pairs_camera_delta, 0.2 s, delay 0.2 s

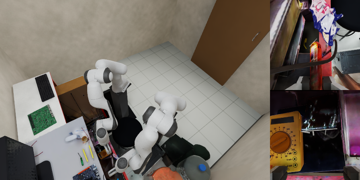R -261 482 1208, -7 62 78, -52 -69 50, 77. L -125 645 1134, -15 57 81, 84 -35 40, 16. Camera 1429, 0 -59 -81

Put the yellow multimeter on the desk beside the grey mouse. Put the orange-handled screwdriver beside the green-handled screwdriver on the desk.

R: position x=+6 y=+28 z=-20 rotation rx=-0.9 ry=-2.1 rz=+0.4 grip=+1 | L: position x=+0 y=+0 z=+0 grip=-16
